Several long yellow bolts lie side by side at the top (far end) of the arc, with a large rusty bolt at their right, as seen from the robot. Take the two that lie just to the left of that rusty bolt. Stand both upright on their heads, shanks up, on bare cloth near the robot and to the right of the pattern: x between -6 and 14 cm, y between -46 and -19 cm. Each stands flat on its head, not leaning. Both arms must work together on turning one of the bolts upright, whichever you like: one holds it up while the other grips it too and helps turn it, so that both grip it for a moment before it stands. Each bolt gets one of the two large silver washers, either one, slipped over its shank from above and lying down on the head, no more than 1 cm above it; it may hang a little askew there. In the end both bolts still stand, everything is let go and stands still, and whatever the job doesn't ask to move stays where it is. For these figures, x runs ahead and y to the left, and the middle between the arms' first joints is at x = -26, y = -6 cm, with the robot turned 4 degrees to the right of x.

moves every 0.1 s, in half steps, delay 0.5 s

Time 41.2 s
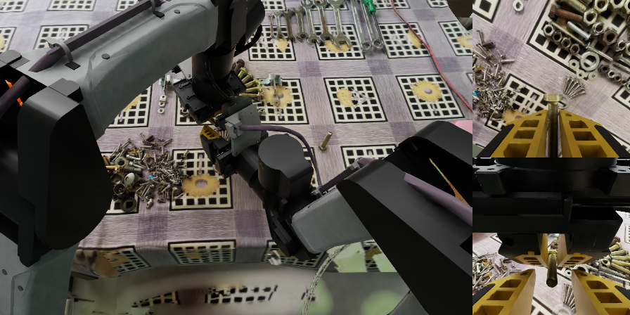C562 R492613331442518580581501558033 L489618334490599512582502557010

L497492503504498501490
L497490505
L497490505504498501504
L497490505
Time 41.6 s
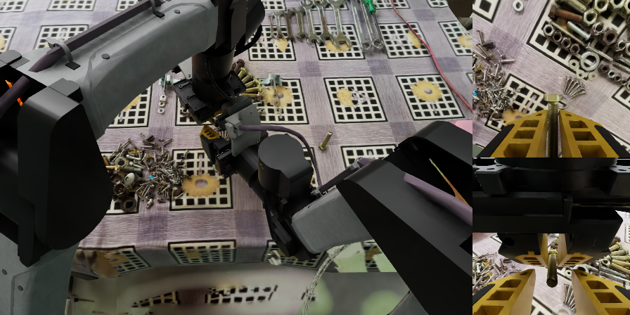C562 R492614331442518580581502558033 L489618334490599512582502557010

L497492505
L499490506504498501490
L497490503
L497490505504498501504
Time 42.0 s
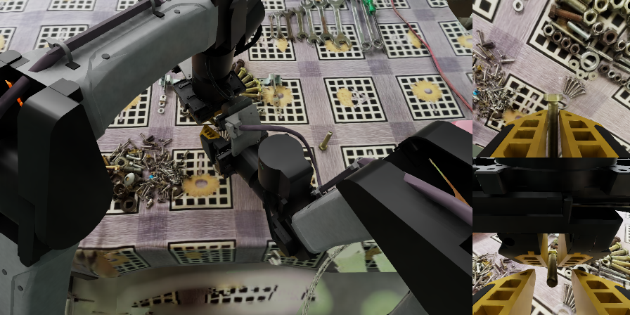C562 R492614331442518580581502558033 L489618334490599512582502557010

R500500500500500500466 L497490505
R500500500500500500466 L497492505
R500500500500500500490 L497492505504498501490
R500500500500500500491 L497490503
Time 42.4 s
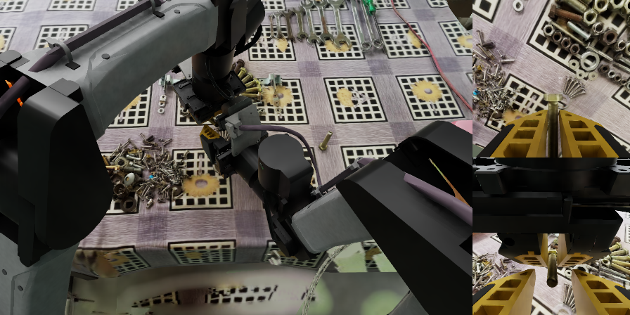C562 R492614331442518580581502558033 L489618334490599512582502557010

R500500500500500500491 L497490503503498503504
R502500498497500497491 L500492502500498500500
R503500495493500494491 L500494500498498498490
R506498491488500491491 L505494497494498492491
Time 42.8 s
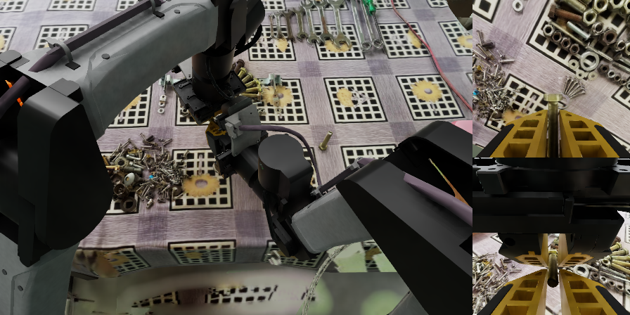C562 R492614331442518580581502558009 L489618334490599512582501557010

R508494490488500489491 L507490495488496489504
R511492488486500489491 L509490496487496487500
R511496488485500486491 L512492494485496484500
R513494487487500487491 L512492494486496482490
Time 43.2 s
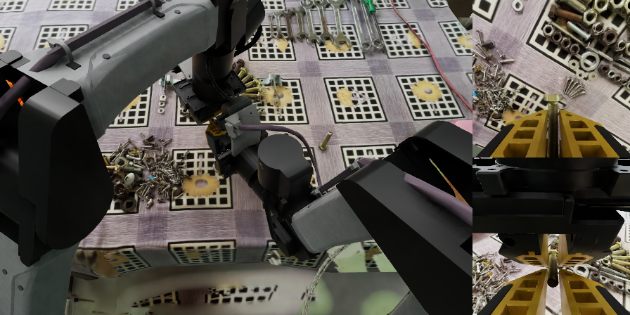C562 R492614331443521579581502558009 L489619334490599511582502557010

R513492489489500487491 L513490495487496483491
R510492490490500488491 L513488497489496483504
R510492494494500490491 L511488498491496486500
R507492495497500493491 L507486504496496489526
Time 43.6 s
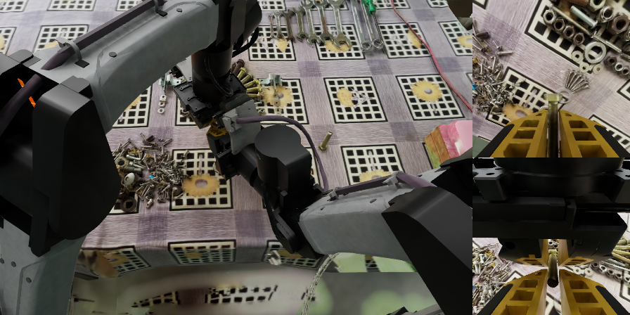C562 R493615329444533576581503558009 L490620331495600501582504556010

R507494497 L507486506500496492526
R504486501 L503488507501496494514
R502480502508500500491 L501490504501496496500
R502480502508500500491 L499492504499496496500
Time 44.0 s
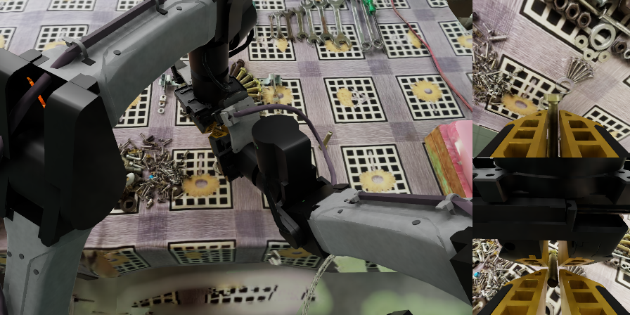C562 R494615327446543573581503558009 L491621329500600493583504556010

R502480502508500500491 L499492504499496496500
R502480502508498502491 L484468525513496505500
R500480500508498502491 L470444544526496514500
R500480500508498502491 L444434567533488509500
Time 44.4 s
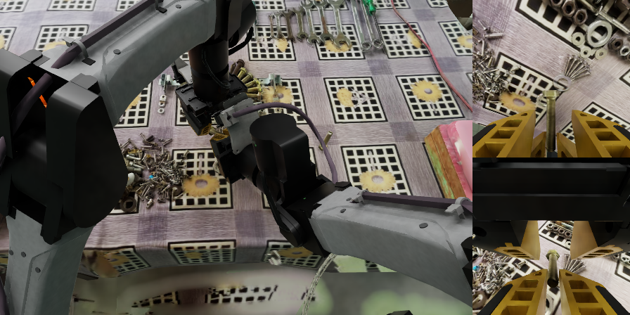C562 R495617326448546572582503558009 L492620329502600493583503556034

R500482500506498499491 L418438582534478504500
R510484508499502496491 L385428564531486499500
R518486518490504492491 L368402542531500497500
R535474528480510487491 L362384492531524501500
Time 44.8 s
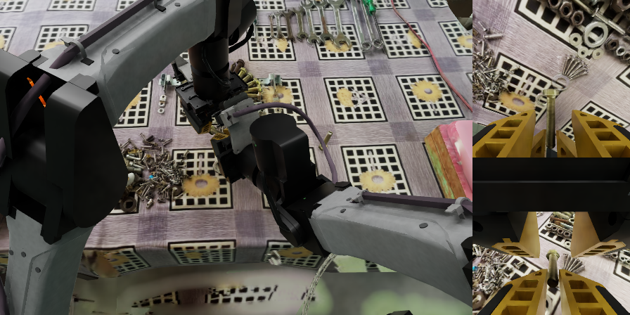C562 R495617326448546572582503557009 L492617332501600497583501556034

R547456539476514487491 L368380460530544503500
R560444536474518488491 L375398429525556508500
R567440531474520488491 L382418414522564513500
R577446521470522489491 L392444398519568517500
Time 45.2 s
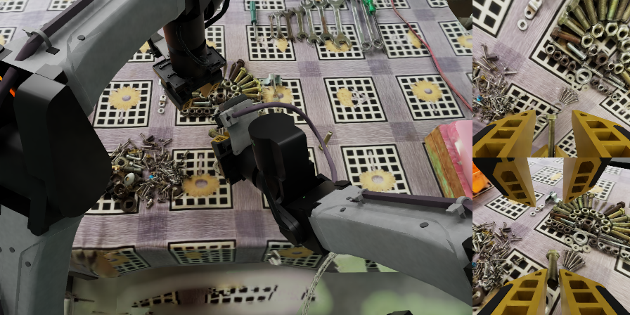C562 R496621325451554568582503557009 L477612342501600509578494563034

R582450518468524489491 L399456391521570517500
R586464517466524488491 L421470396519566517500
R588484520463526490491 L439478406517560516500
R581500514465524490491 L470490450511546513500
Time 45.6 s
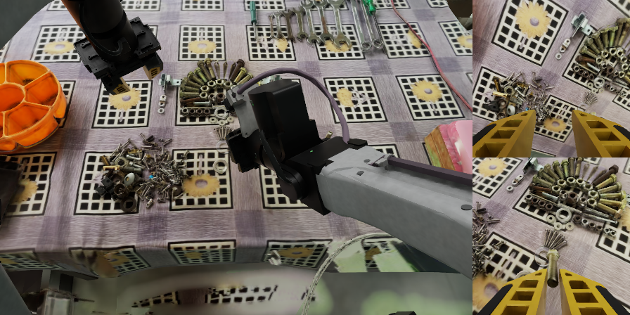C562 R507621328466576555588504548010 L455597334501598522588489545034

R570504509469520493491 L490494488506530510500
R538502513485512495491 L504498511503518505500
R512504519497504497491 L507502516501512504500
R498510516499500496491 L504502519501508504500
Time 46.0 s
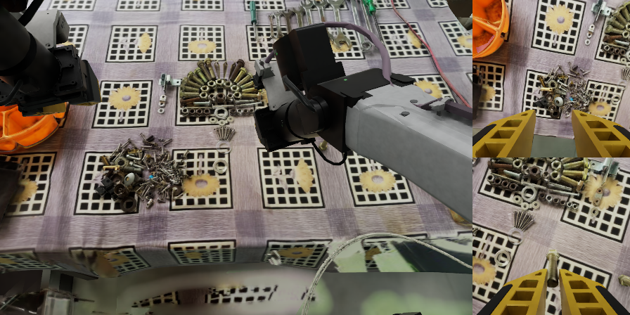C562 R522616328482591537594505534010 L440593317501596530598494517034

R495512513499498496491 L506496520503506503500
R497508512 L503486515505504503500
R496504509503498497491 L501482513508502502500
R496498509 L500482510508502502500
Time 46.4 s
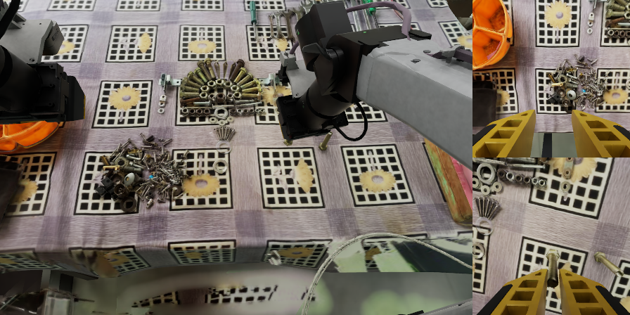C562 R530618329489596525597505525010 L438593316500595530600498505034

R496496509 L500482508508502502500
R498496508 L498484508506502501500
R498496508 L498482508506502501500
R498494508 L498482508506502501500
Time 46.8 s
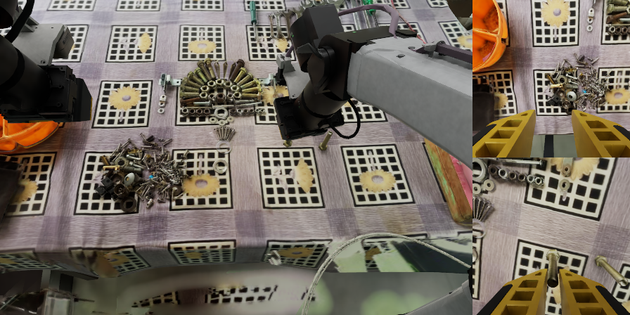C562 R530621330491597523597503525010 L439595317500596529600499503034

R498496508 L500482508506502501500
R498496508 L498484508506500501500
R498496508 L499484506
R498494508 L499484506
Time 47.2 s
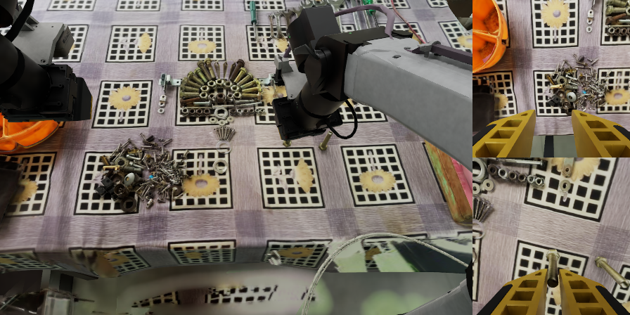C562 R529621330492597524597502526010 L439594318500595530600499503034

R498494508 L499484506
R499494506 L499484506
R499496506 L499484506
R499496506 L499484506
R499496506 L499486506
R499496504 L499490504
R499496504 L500494502
R499498504 L500494502
R499498504 L500494502
L500494502
L500494500
R500498502 L500494500
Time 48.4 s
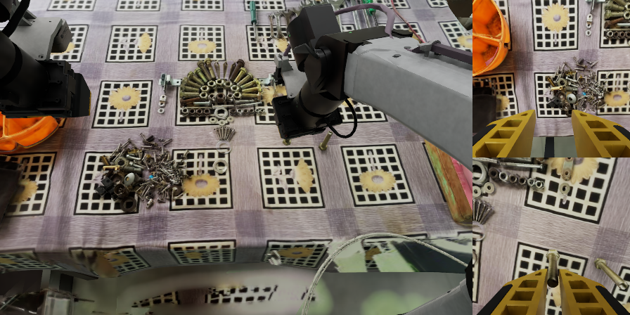C562 R529621331492597524597502526010 L439593318500595531600499503034

L500496500
L500496500
L500496500
L500496500
R500504498498500500491 L500496500
R501508494 L500496500
R502514492494500499491 L500496500
R502518490494500499491 L502496500
R503522488492500498491 L500496500
R503524488492500498491 L500496500
R503524488492500498491 L500496500
R503526488490500498491 L500496500
R503526488490500498491 L500496500
R503524488492500498491 L500496500
R503522488492500498491 L500496500
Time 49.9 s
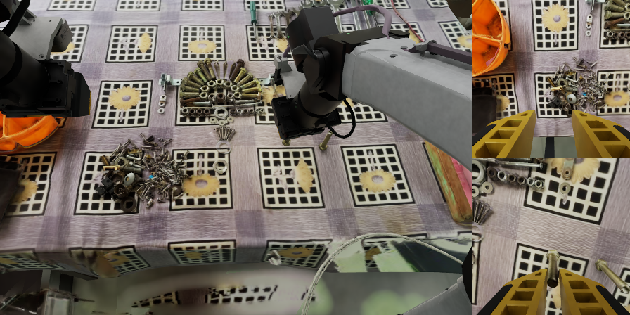C562 R529622331492597523597502526010 L439593319500595531600499503034

R503522488492500498491 L500496500
R503524488492500498491 L500496500
R503524486490500498491
R503530486490500498491
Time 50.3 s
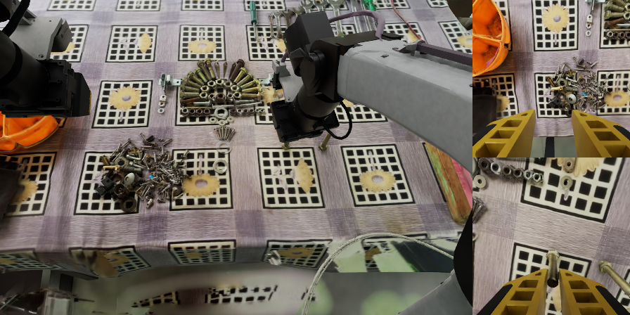C562 R529625330493598520597502526010 L439593319500595531600499503034

R500500500500500500491
hold
hold
hold
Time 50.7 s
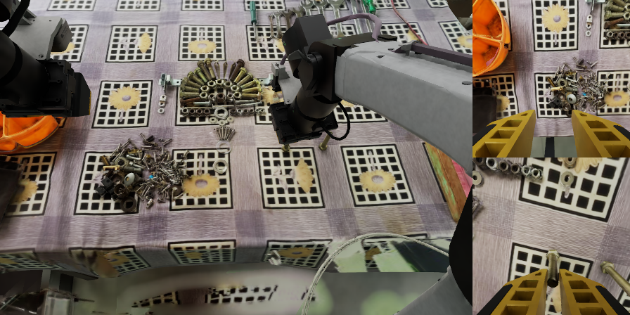C562 R529626330493598519597502526010 L439593319500595532600499503034

hold
hold
hold
R500502500500500500530
R500500500500500500530
R500502500500500500520
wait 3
R500474502508500502500
R499446504516500504500
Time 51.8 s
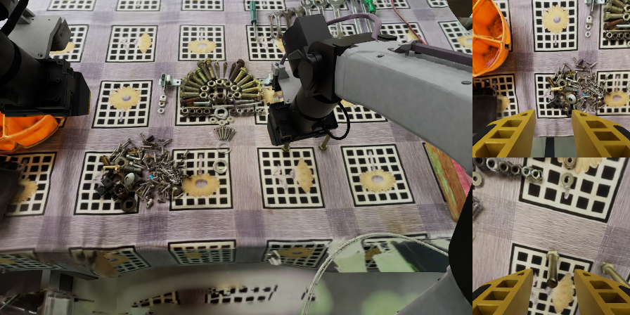C562 R529626330493598520597502526038 L439593319500595532600499503034

R499420506523500507500
R499400506529500509500
R474434498517492506500
R451474489502486502500
R413514474488474499500
R391536465478468497500
R380550451473464494500
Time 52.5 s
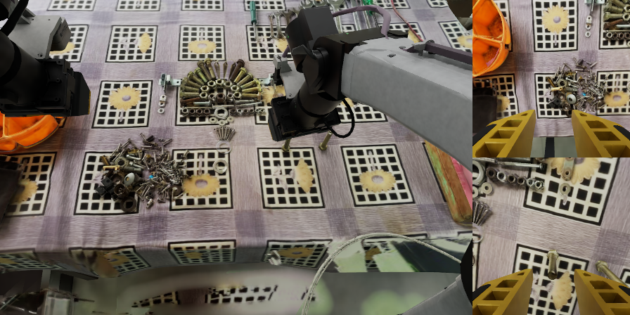C562 R529618332491596528597502526038 L439593319500595532600499503034

R379552444473464494500
R397542446479468495500
R413534450480474498500
R449530470486484497500
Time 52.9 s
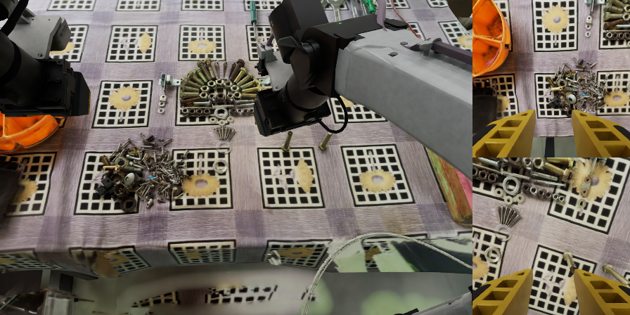C562 R517617329488596525593502538038 L439593319500595532600499503034

R474528490490492498500
R492530500493498496500
R495530503495500495500
R497524503
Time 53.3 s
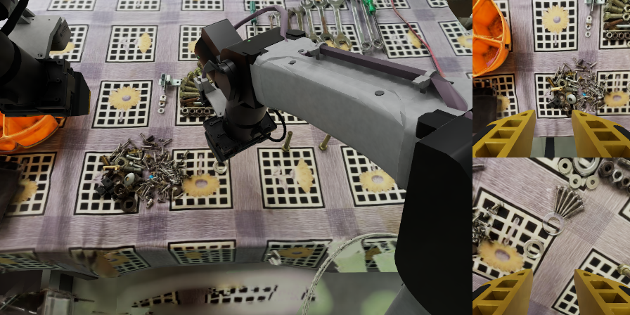C562 R498625320491599510583503555038 L439593319500595532600499503034

R499518504499500496500
R499510504
R499504504
hold
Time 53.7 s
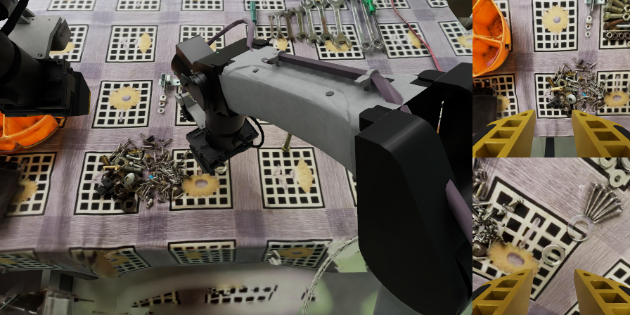C562 R495630319493600505581503558038 L439593319500595532600499503034

hold
hold
hold
hold
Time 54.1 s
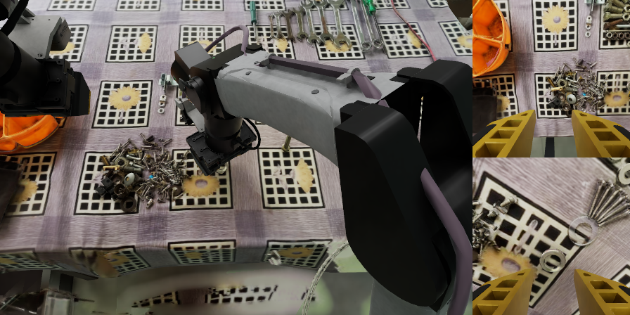C562 R495632319494600504581502558038 L439593319500595532600499503034

hold
hold
hold
R501506496
R501512496498500500500
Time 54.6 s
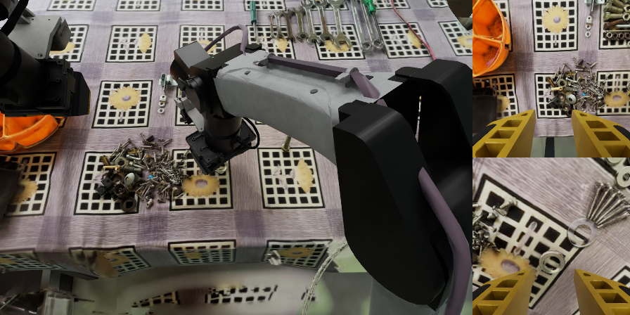C562 R495632320494600505581502558038 L439593319500595532600499503034

R503518495
R504518493
R507520489495500497500
R509524486493500494500
R509524486493500494500
R509524486493500494500
R509524486493500494500
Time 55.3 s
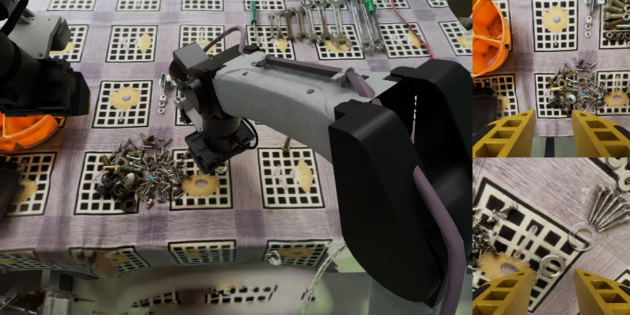C562 R494633320494600506581502558038 L439593319500595532600499503034

R509524486493500494500
R509524486493500494500
R511524486493500496500
R511522488493500496500
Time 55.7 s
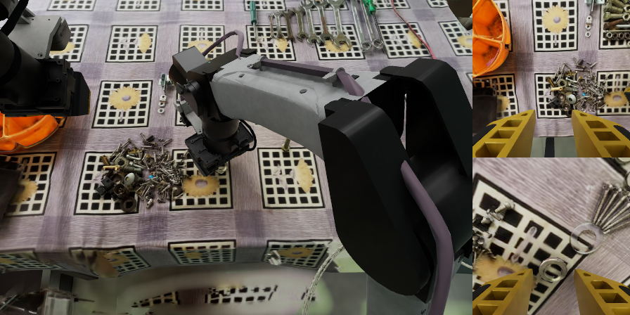C562 R494635320495600504581501558038 L439593319500595532600499503034

R500500500500500500500
hold
hold
hold
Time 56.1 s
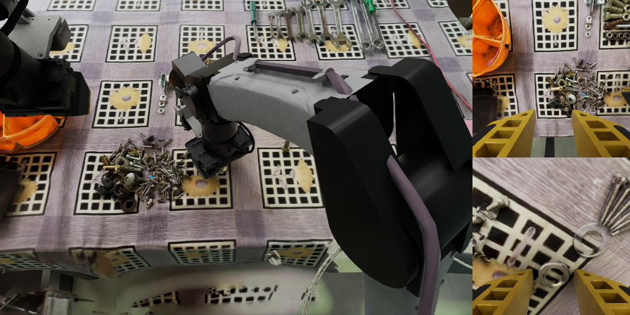C562 R495638319497600502581501559038 L439593319500595532600499503034

R500500500500500500485
R500500500500500500485
R500500500500500500492
R500500500500500500494
R500500500500500500495
R500500500500500500495
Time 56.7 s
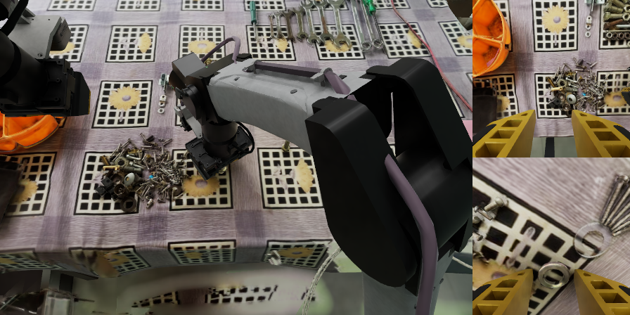C562 R495638319497600502581501559031 L439593319500595532600499503034

R497470505507500506505
R493440511514500511500
R491414514521500515500
R488390518527500518500
R491376514528500521500
R493374511528500521500
R521406515519508515500
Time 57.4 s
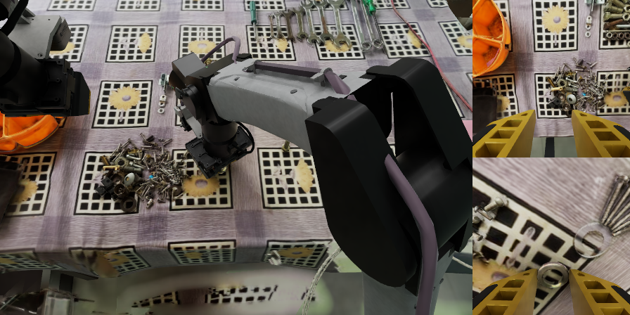C562 R495637319497600502581501559029 L439593319500595532600499503034

R551438520510514510500
R595466523501526504500
R634478526495536503500
R651482513493540505500
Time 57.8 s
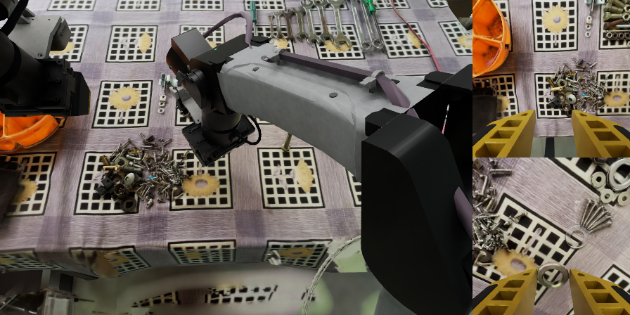C562 R493622322488598515581501559029 L439593319500595532600499503034

R652486499491542504500
R630490486490536506500
R607492479490530506500
R557502484493516505500
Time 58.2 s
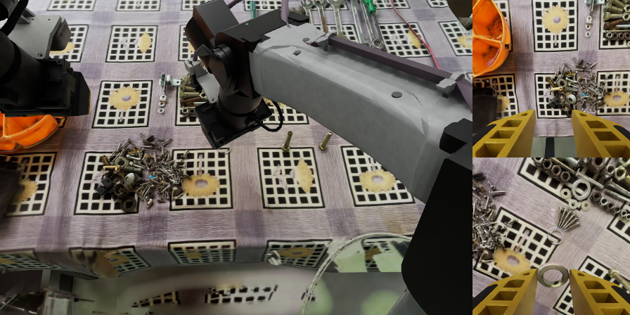C562 R504616328488597520587501549029 L439593319500595532600499503034

R518510494495504503500
R494520499496498501500
R489528504494498499500
R490530506494498499500
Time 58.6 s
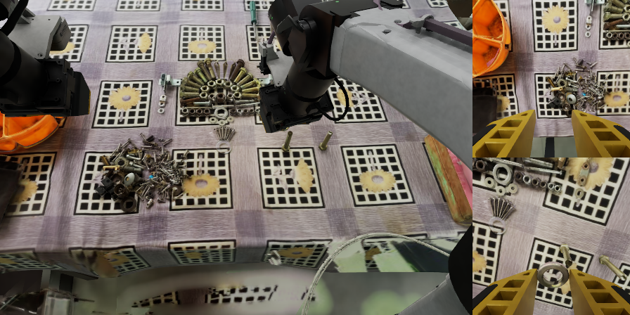C562 R528615330493598518596502527029 L439593319500595532600499503034

R490520508496496499500
R494504509
R496496507
R497494503
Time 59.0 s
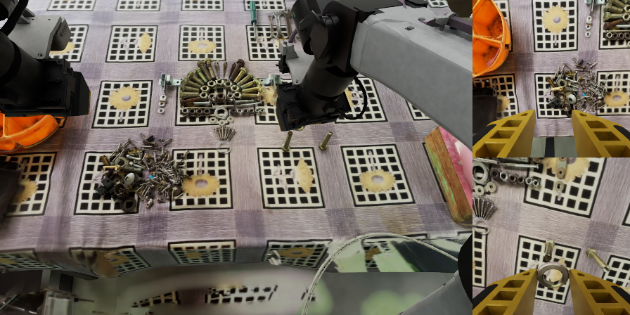C562 R530617330494598516597502525029 L439593319500595532600499503034

R498496502
R498496502
R498496502
R498496502
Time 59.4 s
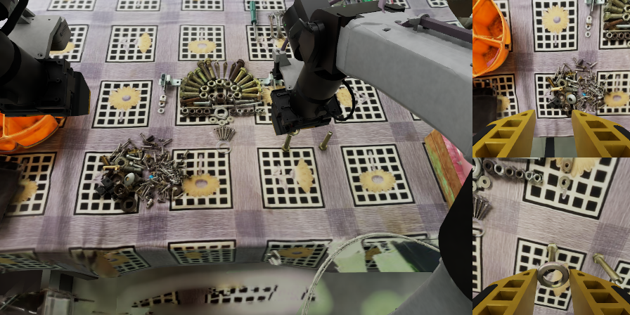C562 R529620331494599514597502525029 L439593319500595532600499503034

R500496502
R500496502
R500496502
R500496502
R500496502
R498496502
hold
R500496502
R500496502
R500496502
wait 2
R498504498500500500500
R499510496498500500500
R499514494496500499500
R500520492492500498500
R500526490490500498500
R500528490490500498500
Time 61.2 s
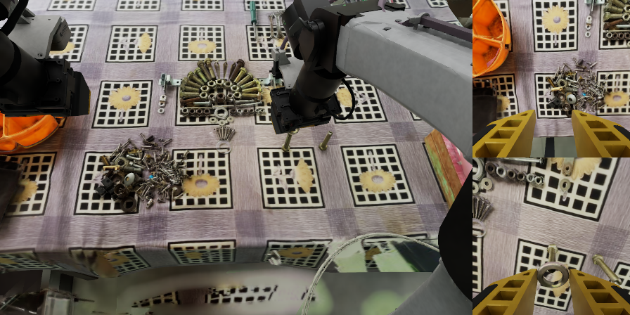C562 R529619331494599515597502526029 L439593319500595532600499503034

R500526490492500498500
R500526490492500498500
R500526490490500498500
R501530488488500497500
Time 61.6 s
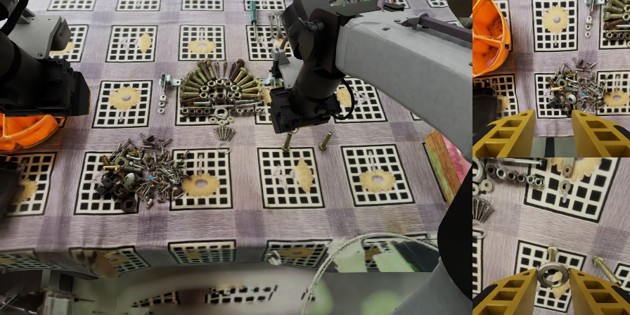C562 R529621332494599514597502526029 L439593319500595532600499503034

R501534488488500497500
R500500500500500500500
R500500500
hold
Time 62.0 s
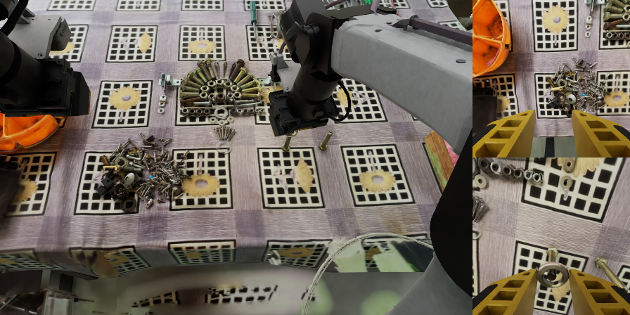C562 R529622332495599512597502526029 L439593319500595532600499503034

hold
hold
hold
hold
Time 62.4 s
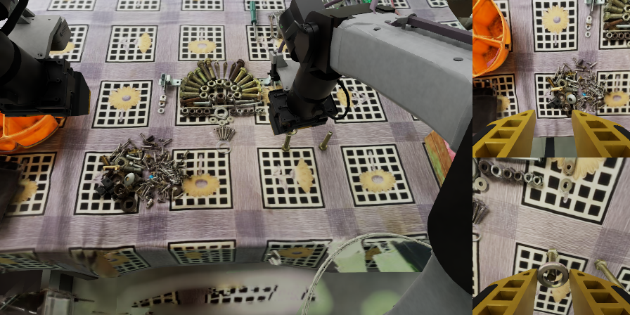C562 R529622332495599513597502526029 L439593319500595532600499503034

R500478500506500501500
R499454504514500503500
R500436500518500504500
R501422496520500504500
R503434486514500503500
R505456479504500501500
R504490484498500500500
R501512494496500499500
R500524500494500499500
R500538500490500498500
R500538500490500498500
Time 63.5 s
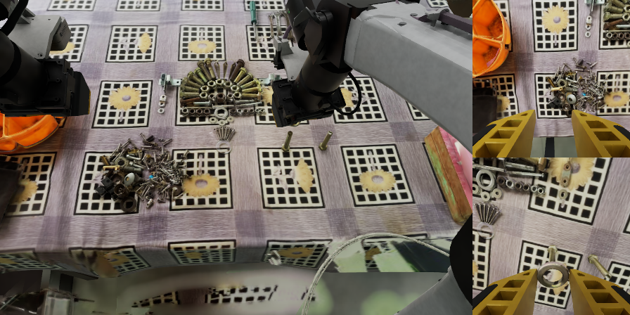C562 R529614331493598518596502526029 L439593319500595532600499503034

R500528500494500499500
R500514500
R500508498
R501508496
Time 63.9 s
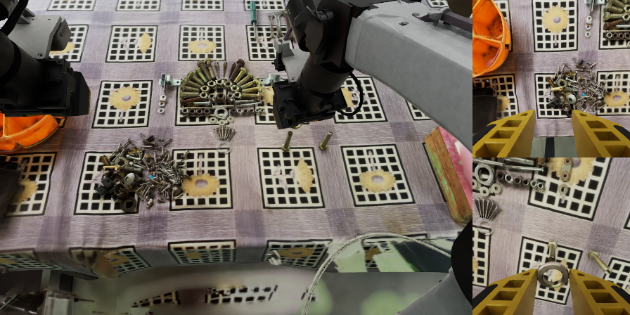C562 R529616331494599516597502526029 L439593319500595532600499503034

R501508496
R501508496
R501508496
R501508496
